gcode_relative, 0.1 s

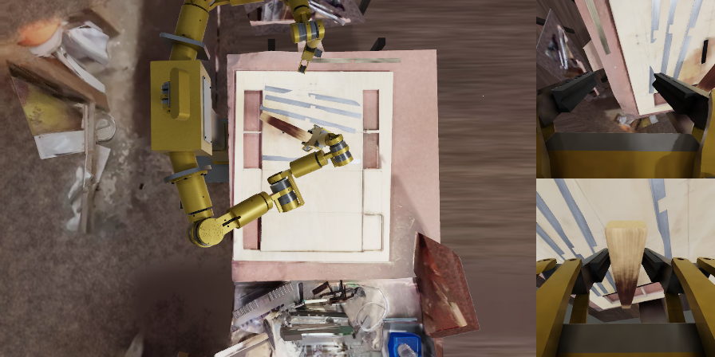R 424 -67 118, -19 15 -97, -47 -88 -4, 47. L 414 258 207, -7 4 -100, -32 -95 -1, 90. Camera 278 -312 2025, -2 4 -100, 100 -2 -2

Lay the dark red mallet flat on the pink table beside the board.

T1 G91 G1 X-15.3 Y14.4 Z-2.9 A0.2 B1.4 C-0.6 S2.1
T2 G91 G1 X0.0 Y0.0 Z0.0 A0.0 B0.0 C0.0 S90.8
